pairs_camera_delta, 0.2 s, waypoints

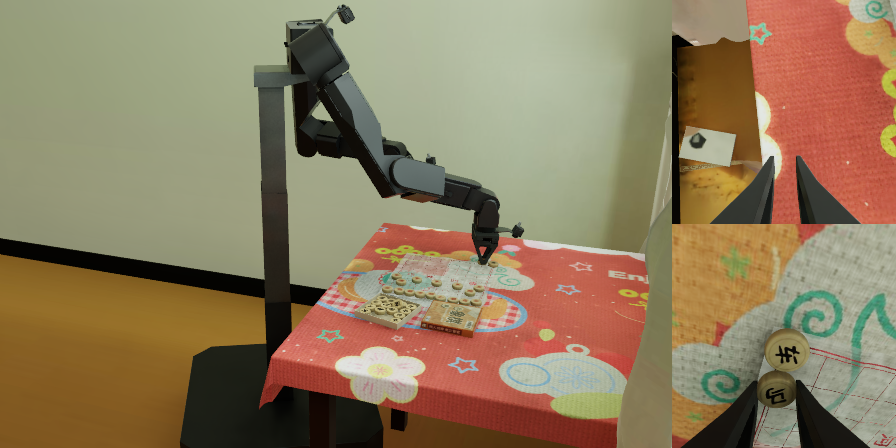R 422 100 1987, -1 94 34, -8 34 -94, 27. L 276 -84 2228, 50 86 5, -44 30 -84, 16. Base. Camera 797, 0 -94 -34

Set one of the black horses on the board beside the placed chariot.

R: position x=+0 y=+0 z=-1 rotation rx=-0.2 ry=+0.5 rz=+0.2 grip=+18 | L: position x=+0 y=+0 z=+0 rotation rx=-0.1 ry=+0.0 rz=+0.1 grip=-1 | base forward=+0 left=+0 turn_left=+0.0
